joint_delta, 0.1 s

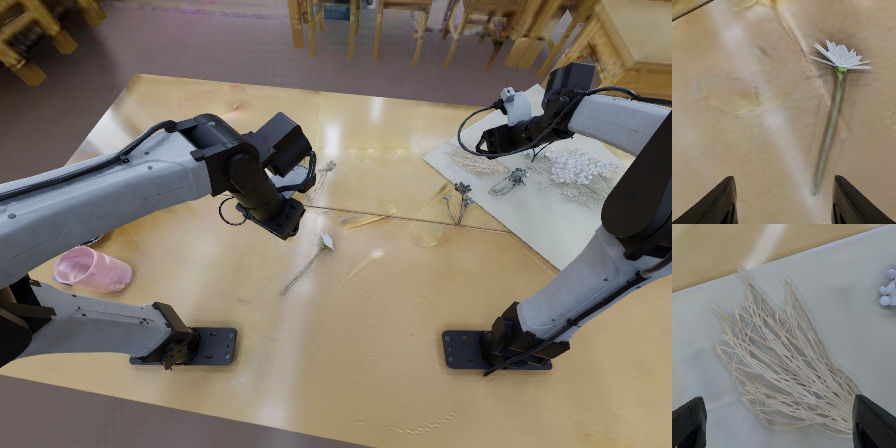R joints -14 109 79 -29 -15 -29, 466 -383 101, 54 12 -83, 30 -95 5, 72. L joints -43 86 69 -64 -1 -12, 215 111 141, 13 -10 -99, -52 -85 2, 49. Camera -32 2 617, 46 1 -89, 1 -100 -1

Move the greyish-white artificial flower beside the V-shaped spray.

R447547579426433396501 L450565506525495482500
